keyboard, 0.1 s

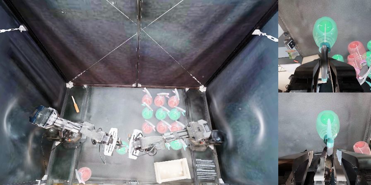R -34 972 131, -37 93 9, -21 2 -98, 42. L -83 1017 129, 39 92 -7, 19 0 98, 10. Camera 1245, 3 90 44, 100 -3 0

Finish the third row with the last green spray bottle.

L> x10
